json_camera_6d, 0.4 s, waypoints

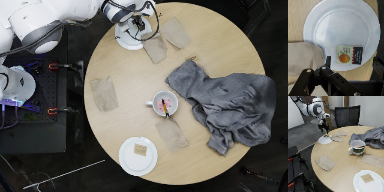R -39 -360 1356, 0 13 99, -48 -87 11, 79. Camera 1381, 0 -12 -99
{"arm": {"position": [-0.039, -0.360, 1.356], "rotation": [-0.878, 0.475, -0.058, -0.479, -0.870, 0.114], "gripper": 0.079}}

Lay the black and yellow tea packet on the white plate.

{"arm": {"position": [-0.035, -0.367, 1.381], "rotation": [-0.881, 0.470, -0.058, -0.473, -0.875, 0.101], "gripper": 0.080}}
